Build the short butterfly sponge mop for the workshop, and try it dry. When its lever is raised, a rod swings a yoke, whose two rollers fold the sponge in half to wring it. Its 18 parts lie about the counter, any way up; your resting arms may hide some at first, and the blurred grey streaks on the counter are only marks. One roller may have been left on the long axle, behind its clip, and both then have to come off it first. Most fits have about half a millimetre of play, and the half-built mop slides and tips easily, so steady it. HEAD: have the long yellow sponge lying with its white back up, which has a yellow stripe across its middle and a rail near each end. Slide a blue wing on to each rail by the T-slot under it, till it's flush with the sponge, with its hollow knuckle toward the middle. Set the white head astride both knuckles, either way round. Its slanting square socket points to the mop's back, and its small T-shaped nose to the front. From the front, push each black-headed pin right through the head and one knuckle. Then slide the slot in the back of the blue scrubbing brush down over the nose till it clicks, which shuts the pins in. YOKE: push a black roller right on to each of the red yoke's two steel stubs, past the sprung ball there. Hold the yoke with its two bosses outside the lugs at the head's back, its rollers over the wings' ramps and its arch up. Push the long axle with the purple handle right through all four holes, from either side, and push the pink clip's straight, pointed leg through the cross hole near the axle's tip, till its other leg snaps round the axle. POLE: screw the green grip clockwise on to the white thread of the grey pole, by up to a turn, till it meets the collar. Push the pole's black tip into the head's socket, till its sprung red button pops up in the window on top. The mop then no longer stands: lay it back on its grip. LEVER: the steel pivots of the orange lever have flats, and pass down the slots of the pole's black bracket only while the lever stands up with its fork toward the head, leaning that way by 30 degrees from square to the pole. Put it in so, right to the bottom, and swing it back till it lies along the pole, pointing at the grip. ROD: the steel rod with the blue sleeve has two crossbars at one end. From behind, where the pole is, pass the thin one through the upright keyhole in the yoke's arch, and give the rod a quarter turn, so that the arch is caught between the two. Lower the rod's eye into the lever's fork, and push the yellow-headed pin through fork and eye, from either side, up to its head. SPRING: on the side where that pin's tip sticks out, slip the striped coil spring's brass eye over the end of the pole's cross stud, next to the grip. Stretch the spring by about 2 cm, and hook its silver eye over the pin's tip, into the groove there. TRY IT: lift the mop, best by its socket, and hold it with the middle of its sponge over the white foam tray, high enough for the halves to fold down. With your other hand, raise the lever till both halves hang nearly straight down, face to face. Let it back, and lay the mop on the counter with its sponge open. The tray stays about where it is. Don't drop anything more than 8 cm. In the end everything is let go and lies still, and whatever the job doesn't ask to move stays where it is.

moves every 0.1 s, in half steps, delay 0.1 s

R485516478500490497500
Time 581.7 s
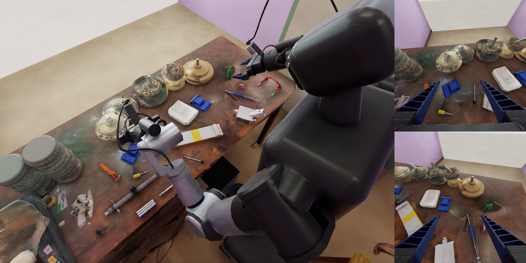C558 R551674445428557540550501587104e653648385 L439672364448556565579502562103e511665278

R470530456500480494500
R467534450498478496500
R469532451498478496500
R467536450500480494500
R466534449501480496500
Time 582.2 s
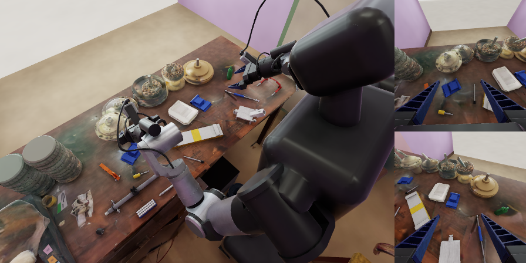C558 R544681434425560528534500594104e652649385 L439672364448556565579502562103e511665278

R466534446500482497492
R466534446498482496492
R464534447498482496495
R466534449500482497500
R464536447500482497500
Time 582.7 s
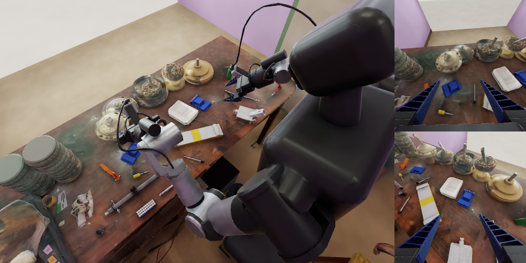C558 R535690421424563515518499598096e647651386 L439672364448556565579502562103e511665278

R466534449498484496500
R466534449498484496493
R466536449500484497493
R464536450500484497500
R464536450498484496500
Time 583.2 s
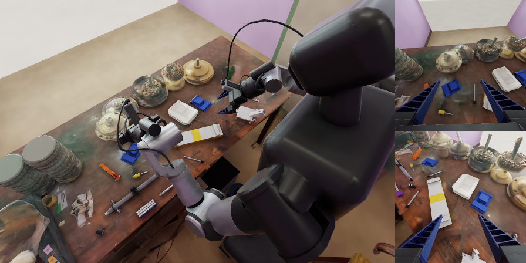C558 R527700407425566503503499600090e640655386 L439672364448556565579502562103e511665278

R463538452498484496500
R463538452501484496500
R462538453501484496500
R462538453500482497500
R466536460500484497500
